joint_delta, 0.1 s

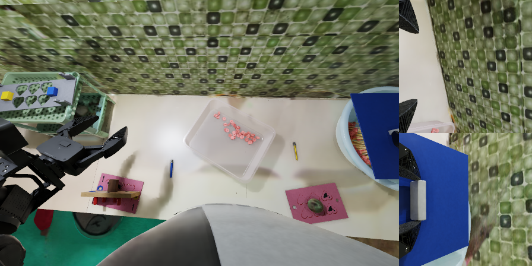R joints 68 -36 -49 -122 -54 17 18, 287 -518 152, 81 7 -58, 6 -100 -5, 60. L joints 56 7 48 -161 29 48 -34, 273 318 222, 79 -27 -55, -30 -95 3, 92. Camera 144 44 607, 26 8 -96, 6 -100 -6

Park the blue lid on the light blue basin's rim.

R468482490533498520476459
